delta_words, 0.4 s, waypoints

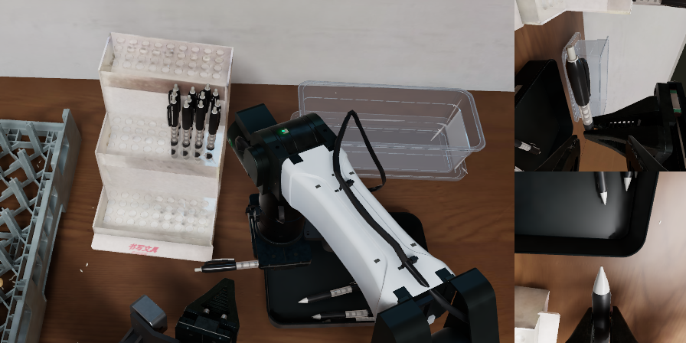R 89 730 327, 3 100 -7, 13 -7 -99, 9. L 25 710 270, 30 17 94, -1 -98 19, 28. Camera 879, 8 84 54, 100 -9 0

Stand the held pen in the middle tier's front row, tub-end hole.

R left 3 up 18 away 5 tipaway 3 tipleft 1 close 9 L right 0 tipaway 0 close 1
